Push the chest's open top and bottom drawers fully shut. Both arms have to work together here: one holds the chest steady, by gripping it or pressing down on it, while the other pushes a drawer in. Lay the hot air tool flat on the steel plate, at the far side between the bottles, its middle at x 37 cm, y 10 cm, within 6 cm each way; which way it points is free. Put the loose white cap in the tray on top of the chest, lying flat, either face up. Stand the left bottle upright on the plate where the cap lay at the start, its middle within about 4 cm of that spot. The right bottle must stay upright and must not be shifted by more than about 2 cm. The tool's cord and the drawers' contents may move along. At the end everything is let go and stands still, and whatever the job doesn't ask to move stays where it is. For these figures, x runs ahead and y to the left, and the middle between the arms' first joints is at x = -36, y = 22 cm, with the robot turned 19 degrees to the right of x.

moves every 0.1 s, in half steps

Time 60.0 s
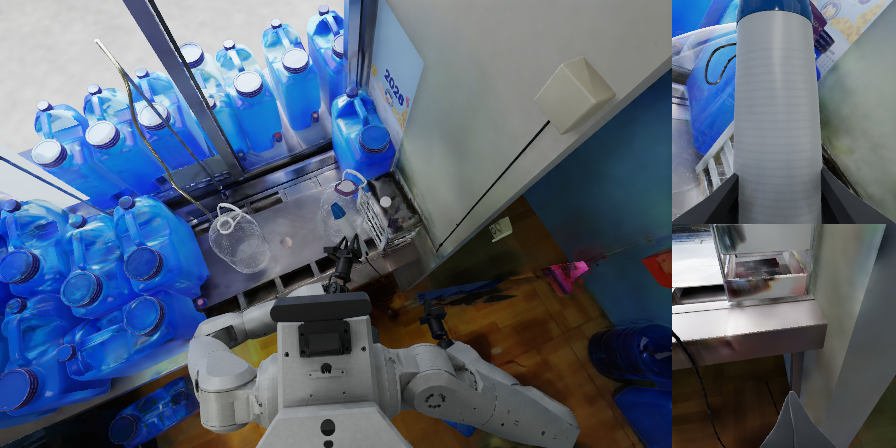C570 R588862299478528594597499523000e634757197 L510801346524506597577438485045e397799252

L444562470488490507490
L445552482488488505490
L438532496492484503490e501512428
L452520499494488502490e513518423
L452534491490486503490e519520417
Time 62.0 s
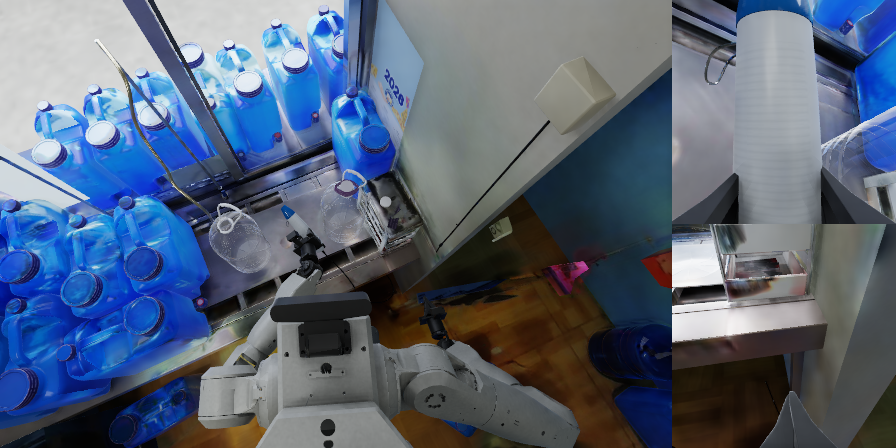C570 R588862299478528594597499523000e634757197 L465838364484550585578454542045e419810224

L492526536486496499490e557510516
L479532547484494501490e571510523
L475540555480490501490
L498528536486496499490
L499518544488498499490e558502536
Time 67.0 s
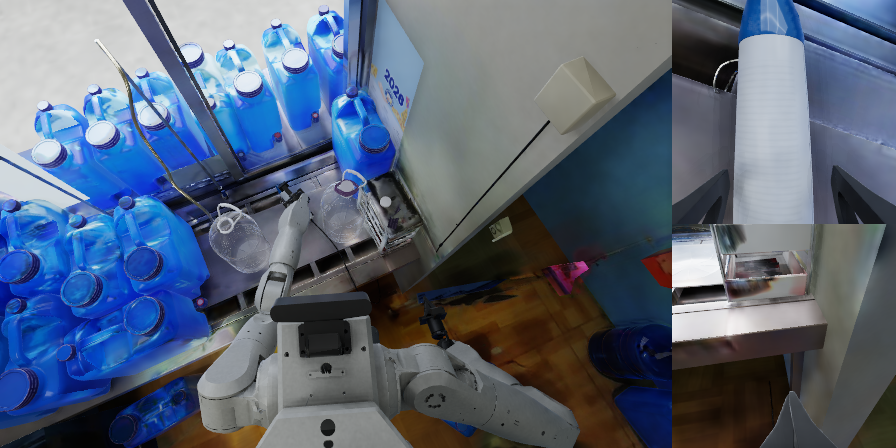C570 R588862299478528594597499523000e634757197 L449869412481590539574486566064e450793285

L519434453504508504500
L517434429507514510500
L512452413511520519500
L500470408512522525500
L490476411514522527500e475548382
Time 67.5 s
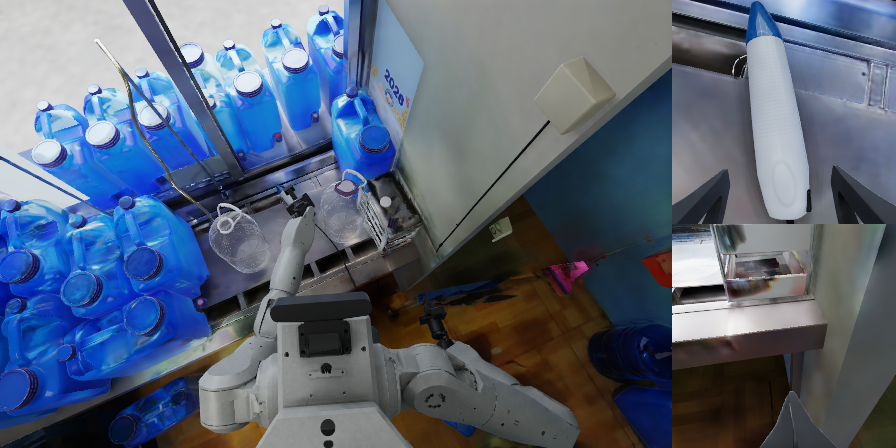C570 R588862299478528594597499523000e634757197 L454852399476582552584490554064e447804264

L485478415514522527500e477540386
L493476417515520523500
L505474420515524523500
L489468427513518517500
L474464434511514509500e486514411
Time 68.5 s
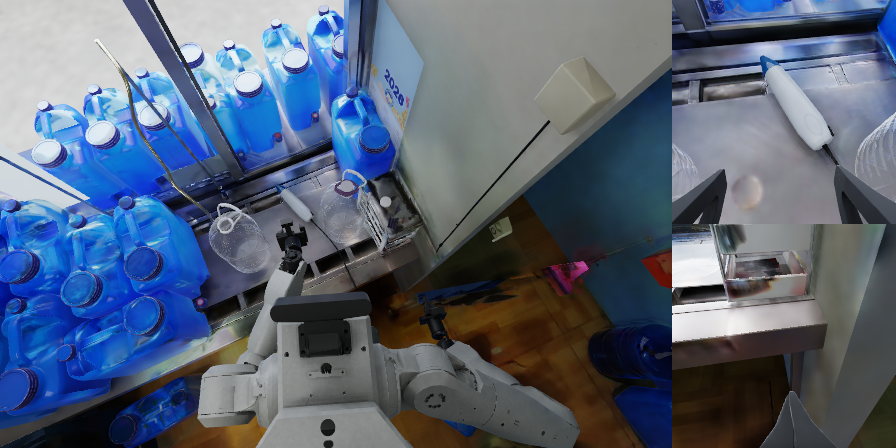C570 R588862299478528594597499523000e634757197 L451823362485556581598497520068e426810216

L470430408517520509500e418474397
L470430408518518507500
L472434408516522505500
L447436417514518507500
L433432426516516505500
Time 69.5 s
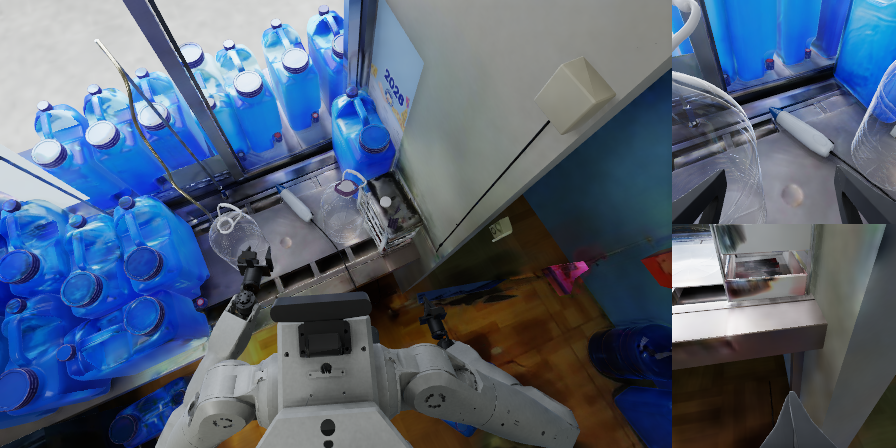C570 R588862299478528594597499523000e634757197 L427791334505532595600499495068e387787182

L429468479508502503500
L461490480
L465494478500504500500
L453482479502506498500
L429464479508502503500
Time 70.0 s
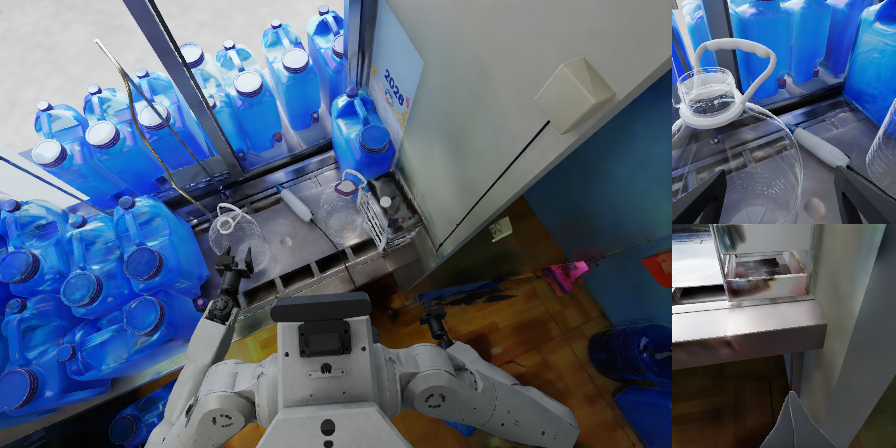C570 R588862299478528594597499523000e634757197 L413782331506525596600500493068e382778174

L461490482e504478468
L469494482500504498500e518490469
L459486483502504496500
L443478486504500500500
L465494486500502500500e521500477
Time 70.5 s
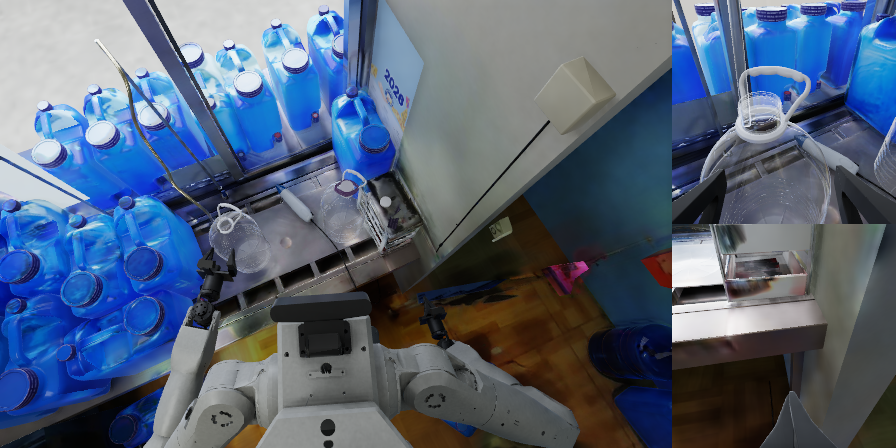C570 R588862299478528594597499523000e634757197 L403775328511521597599500489068e383774168

L479500489e535514484
L476504502
L483504515500498500500
L487502519e511526521
L489500517e517528519
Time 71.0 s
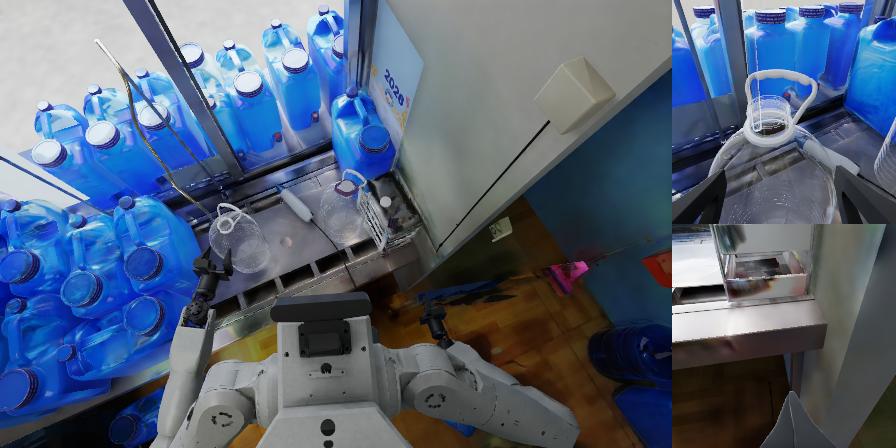C570 R588862299478528594597499523000e634757197 L400774329511520597599500488068e386777168

L487502515
L489504513
L489506513
L491506509e511516513
L496508506e514514507
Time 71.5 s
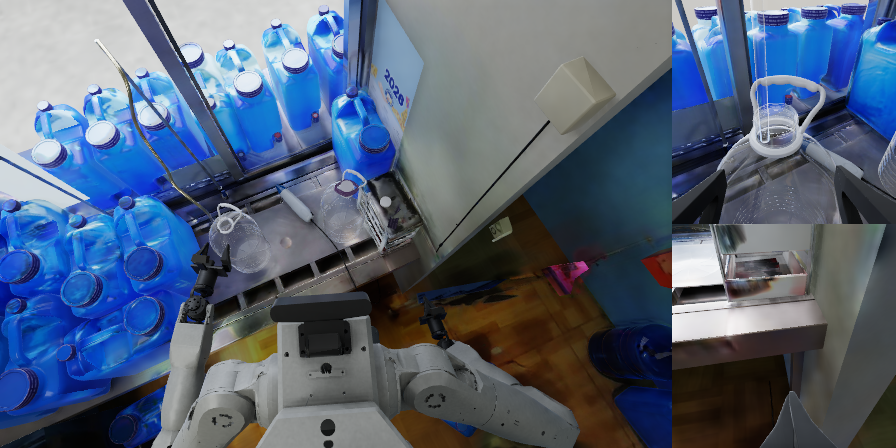C570 R588862299478528594597499523000e634757197 L399774332511520597599500489068e388781171

L496506502
L494508500
L494510500
L496510498
L496510498
L496508500
L496508500
L496508500
L496510498
L496510498
L496508500
L496508500
L491520509504508500505
L489530519508516499505
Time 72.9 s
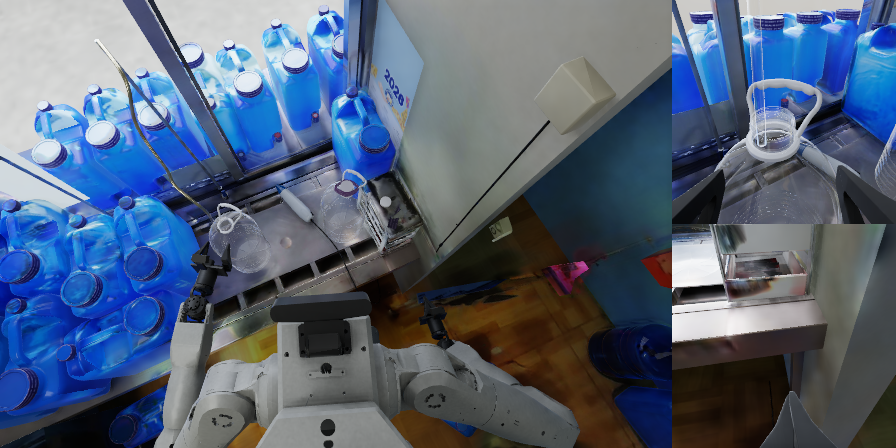C570 R588862299478528594597499523000e634757197 L399775333515517597599499485070e389783173

L480546533512522497506
L477546541518526497500e481512541
L483542547516520497500e485522553
L487536553510514499500
L502522556504508498500
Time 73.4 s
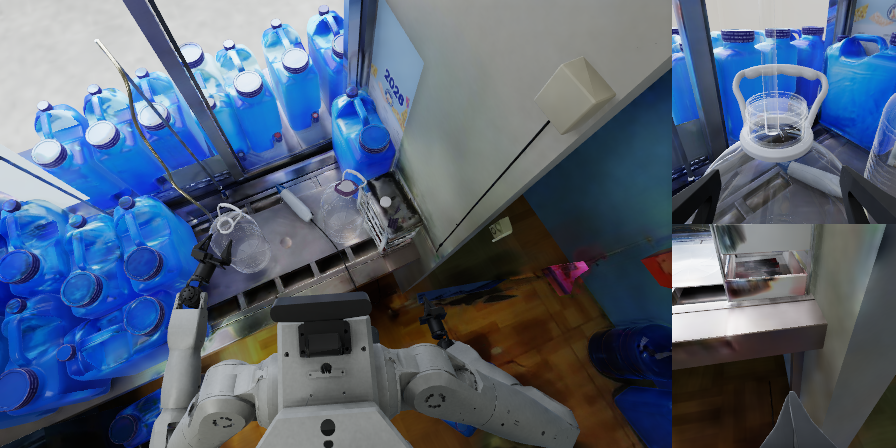C570 R588862299478528594597499523000e634757197 L398785343533505594594499467075e385786182

L506504557
L504498536
L504502528
L502510528
L502514524
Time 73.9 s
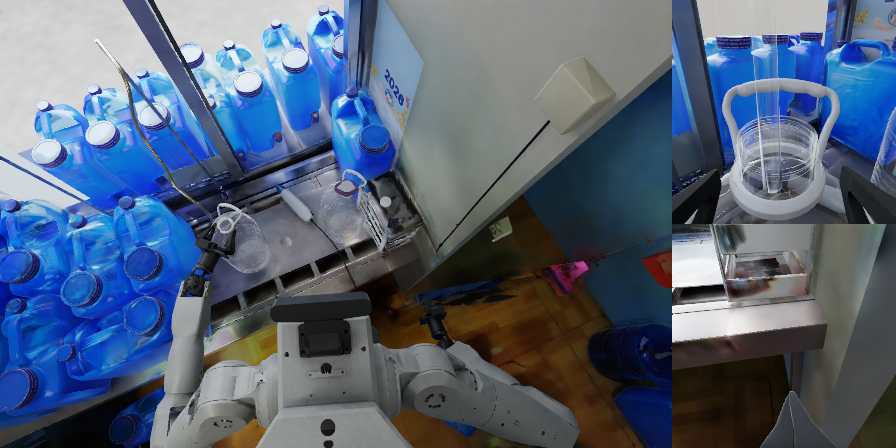C570 R588862299478528594597499523000e634757197 L401785352534503594594499466075e383789191

L499504514500500502460
L494502506500500502460
L496508500498500502460
L496508500498500502460
L496508500498500502460
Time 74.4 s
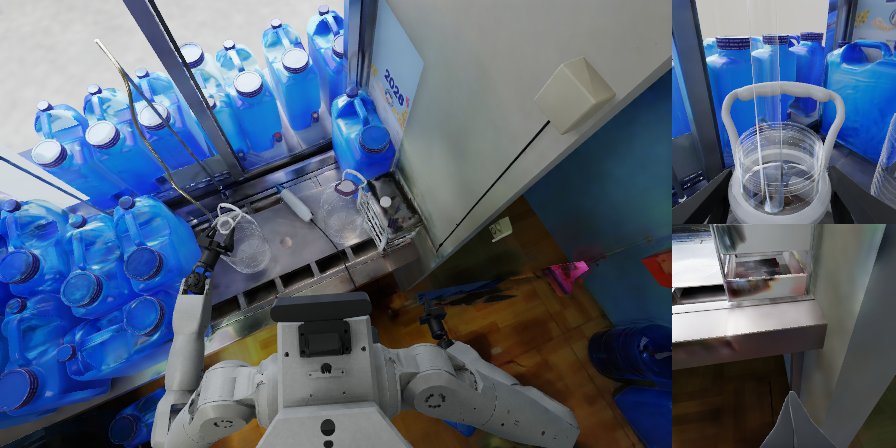C570 R588862299478528594597499523000e634757197 L400784353533503594594500467059e383789193

L496508500498500502460
L496488502500500500490
L496466506504500498490
L498470506
L498476504
L498476502
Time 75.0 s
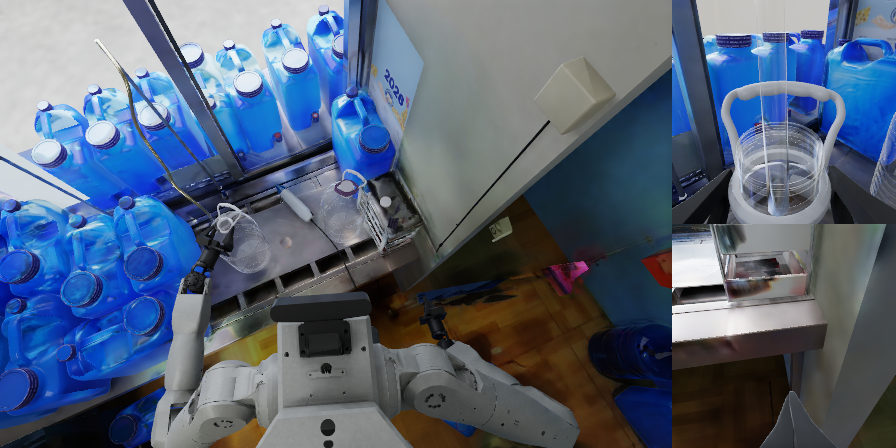C570 R588862299478528594597499523000e634757197 L400784353534504594594499466059e383790193

L498478502
L498476502
L498476502
L498476502
L500478502
L500478502
L500478502
L500478502
L500478502
L500480502
L500482502
L500482502
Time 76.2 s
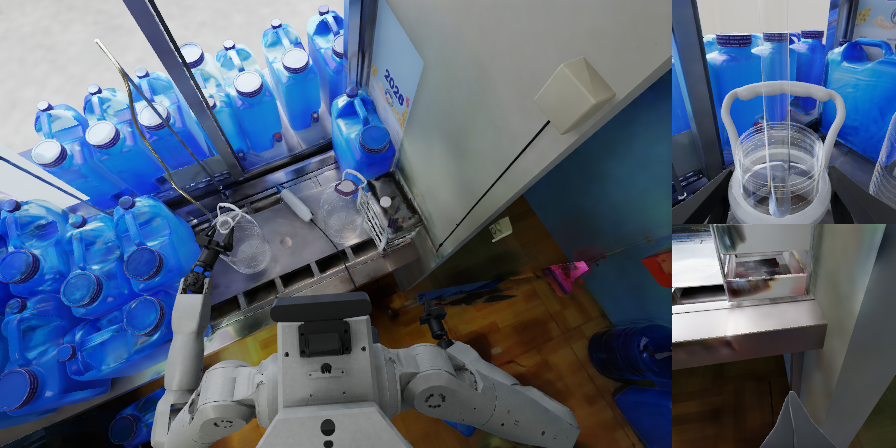C570 R588862299478528594597499523000e634757197 L400784353534504594594499467059e383790193

L500482502
L500482502
L500484502
L500484502
L500486502
L500486502
L500486502
L500488502
L498492502
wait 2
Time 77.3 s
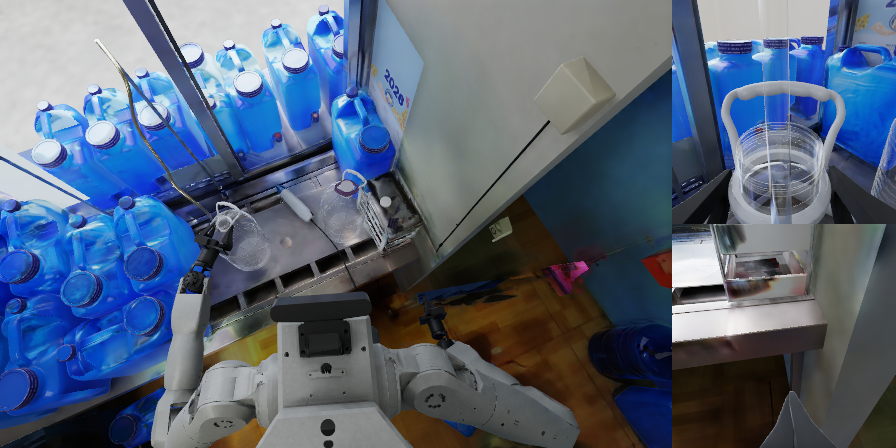C570 R588862299478528594597499523000e634757197 L400782353533502594594499467059e383790193

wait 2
L508508493498500502490
L519514485496500502490
L532514472
L538514464
L545512459
L549510461
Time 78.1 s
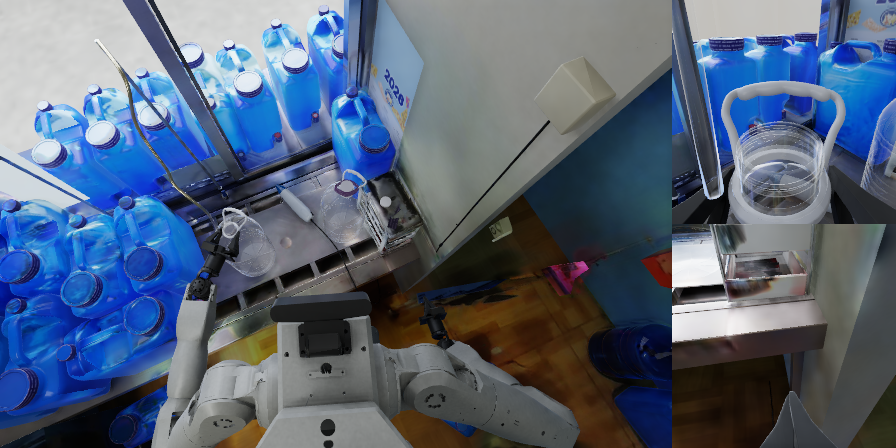C570 R588862299478528594597499523000e634757197 L407783347533503594594500467059e386789188

L562506478496494500490
L570502494498490500490
L579498511498488500490
L577490521500488498490
L561486522502490500490
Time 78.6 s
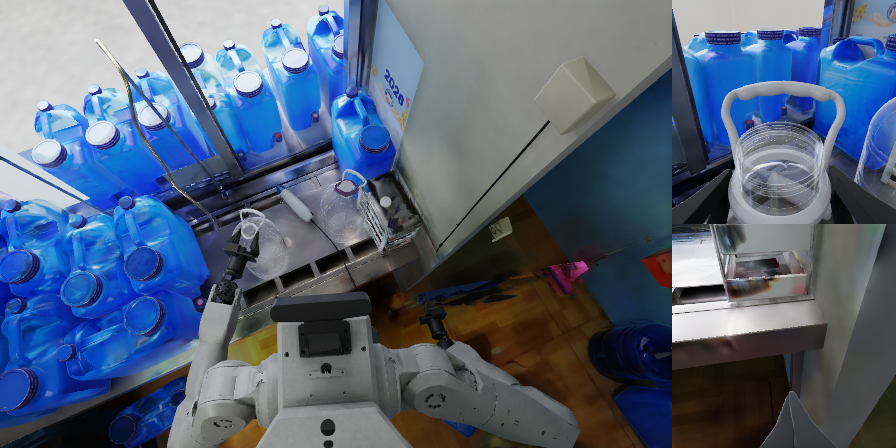C570 R588862299478528594597499523000e634757197 L423783348524505597597499476059e395794188

L557488522502488502490
L563492522500486502490e566540530
L559494520500488502490e564536528
L567490520500490498490
L573490523500488500490
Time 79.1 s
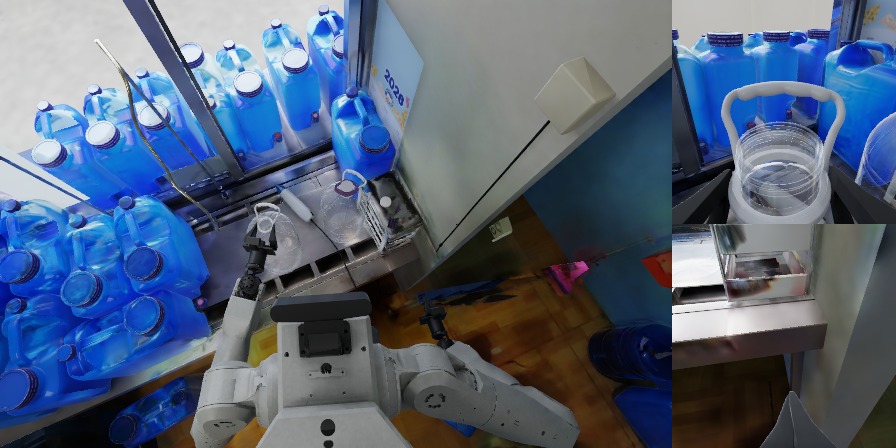C570 R588862299478528594597499523000e634757197 L437783353514506599599499486059e407802195

L547492517502492502490
L543492517504492500490
L547500517502490502490
L537506514498492504490
L543502513498498500490
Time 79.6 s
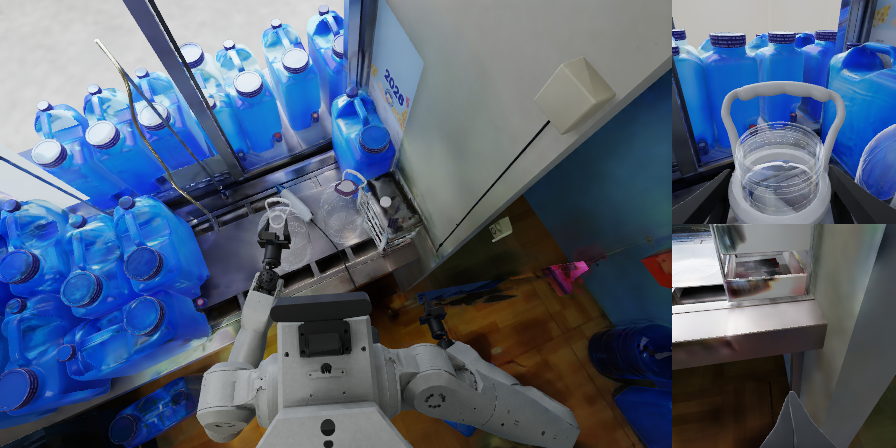C570 R588862299478528594597499523000e634757197 L447782357507506600600498493059e418806201

L539500511500496502490
L533502512502494504490
L529502510
L526506506500498504490
L520508503
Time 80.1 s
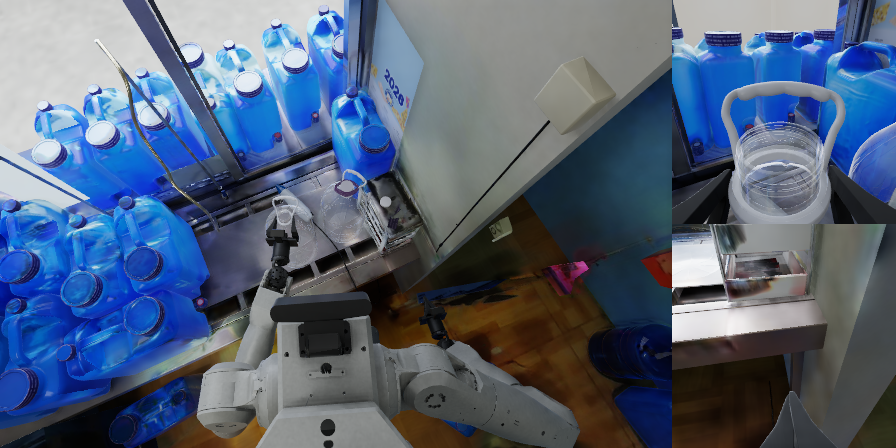C570 R588862299478528594597499523000e634757197 L452783359504506600600499496059e422808203

L518508503
L516508501
L516510501
L514514499
L512518499
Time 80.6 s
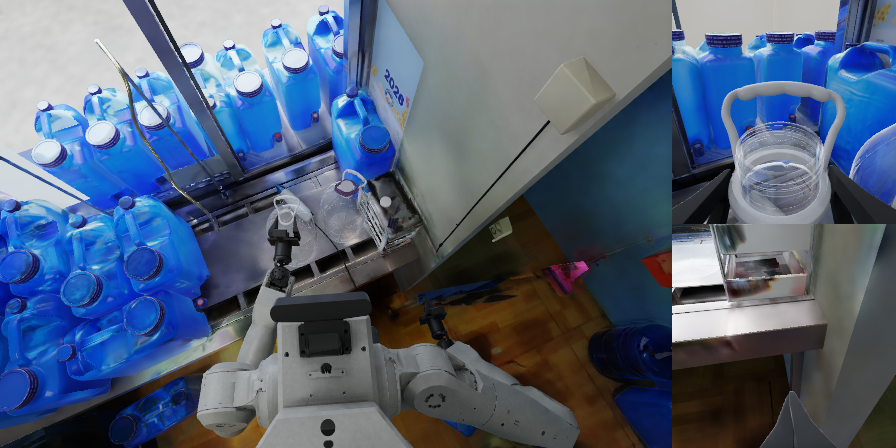C570 R588862299478528594597499523000e634757197 L453784360503504600600499497059e423808204

L512516499
L512516497e516502495
L512516497e516502495
L510516497
L510516497
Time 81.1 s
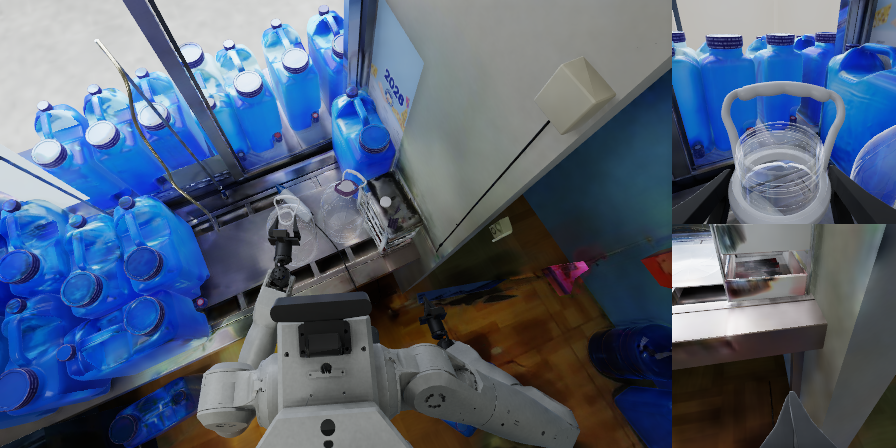C570 R588862299478528594597499523000e634757197 L453784360503504600600499497059e424808204

L510516497
L510514497
L506514496
L504512498
L504512498
L504512498
L504512498
L504512498
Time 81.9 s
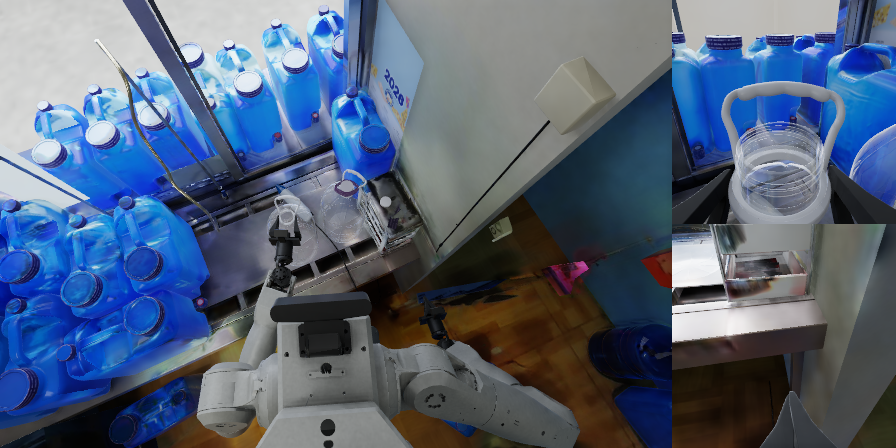C570 R588862299478528594597499523000e634757197 L454784360503503600600500497059e425808204

L502512498
L500512498
L500512498
L500510498
L500508498
L500506500
L500504500
hold
L500504500
L500506500
L500506500
hold
L500502500500498500514
L500504500500498500505
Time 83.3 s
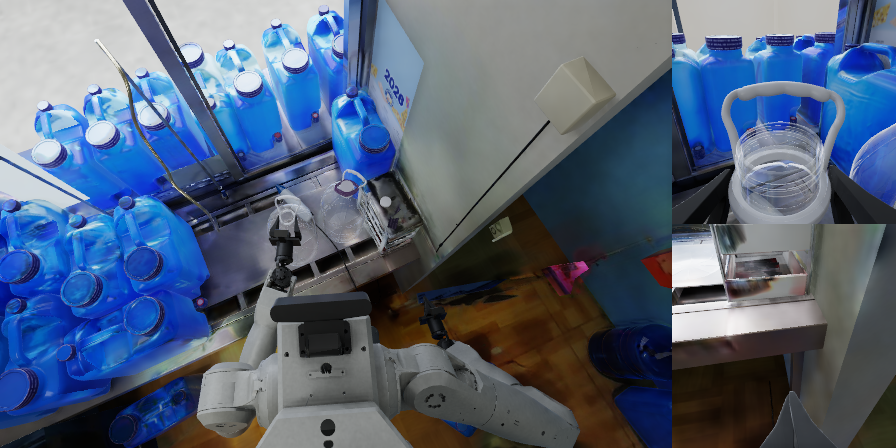C570 R588862299478528594597499523000e634757197 L454784360502503600600501498062e425809204

hold
L504502500
hold
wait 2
L500502500498500498513
L500502500498500498513
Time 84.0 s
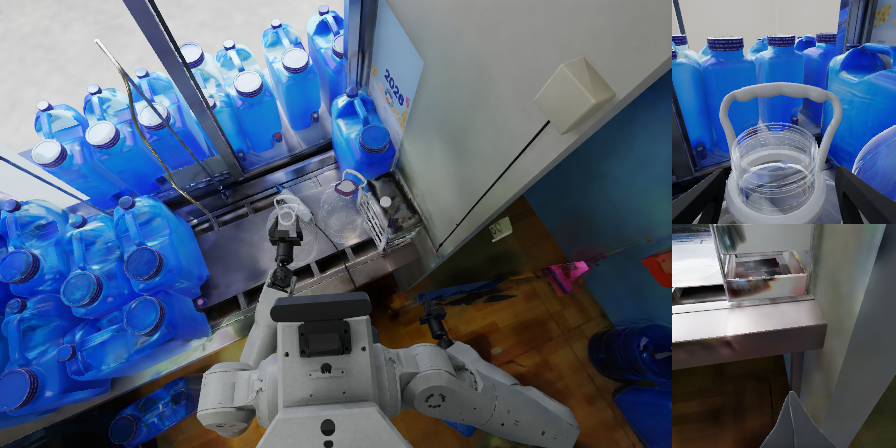C570 R588862299478528594597499523000e634757197 L454784360502503600600501498072e426808203

L500502500500500498508
hold
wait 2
L499498478
L499496454
L496492432496500500500
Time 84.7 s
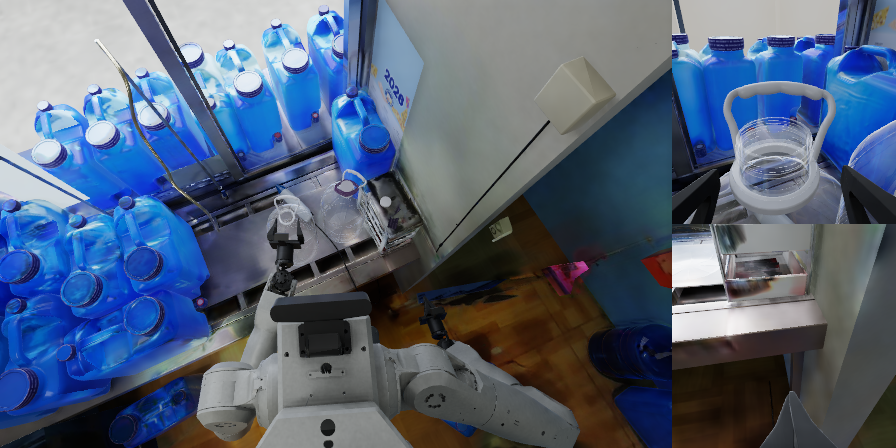C570 R588862299478528594597499523000e634757197 L454783355502503600600499498076e425807199

L495490424494500502500
L496488436494502502500
L494476435488502501500
L491464427482500503500
L490454433486500501500
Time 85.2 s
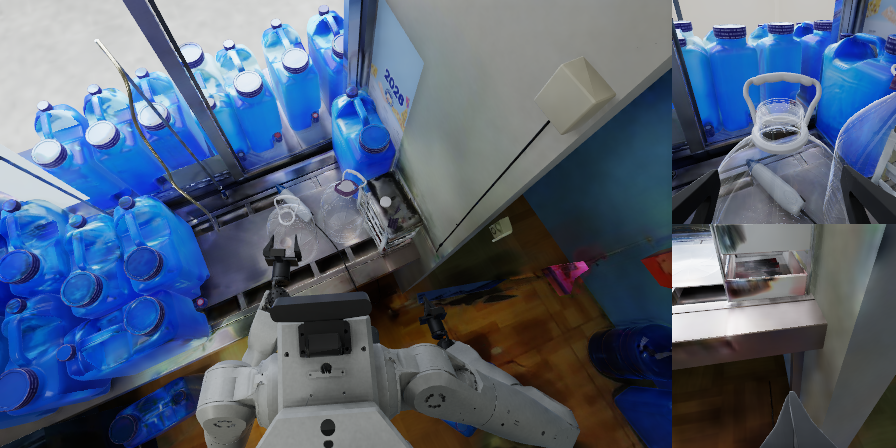C570 R588862299478528594597499523000e634757197 L453776339503512599600500497076e423803186

L493464447488500501500
L496488474490500501500
L499496490
hold
hold
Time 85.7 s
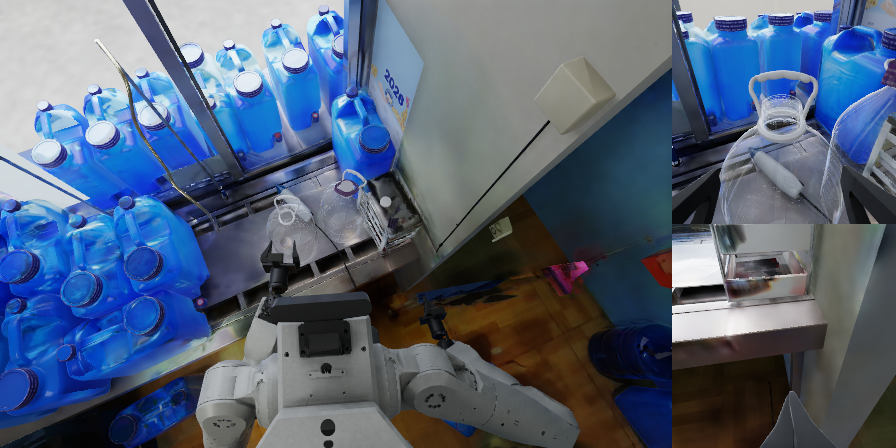C570 R588862299478528594597499523000e634757197 L453774334503518598600500497076e423801181

hold
hold
hold
hold
hold
hold
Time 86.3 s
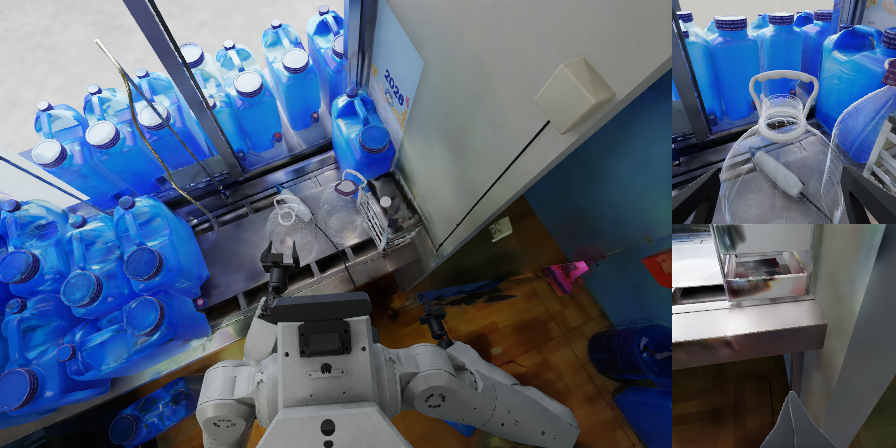C570 R588862299478528594597499523000e634757197 L453774334503518598600500497076e422801181

hold
hold
hold
hold
hold
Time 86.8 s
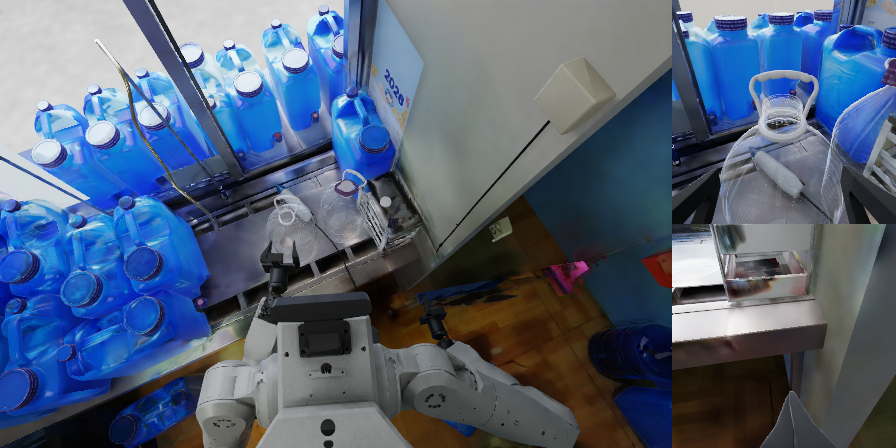C570 R588862299478528594597499523000e634757197 L453774334503518598600500497076e422801181

done
